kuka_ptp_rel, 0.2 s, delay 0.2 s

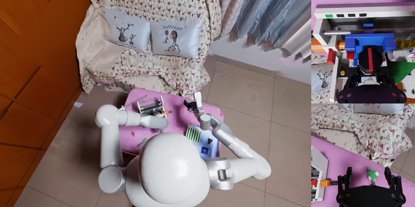R joints 9 60 -31 -125 76 29 -43, 467 -236 228, 82 10 -57, 13 -99 1, 69. L joints -88 5 128 -93 28 27 -63, 447 28 101, 56 11 -82, -18 98 1, 28. Camera 46 33 1262, 37 -1 -93, -7 -100 -2

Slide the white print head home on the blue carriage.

R: GRIP(69.3)
L: PTP_REL {A1 -0.05, A2 0.26, A3 -0.05, A4 0.73, A5 -0.08, A6 -0.96, A7 0.50}
L: GRIP(0.0)
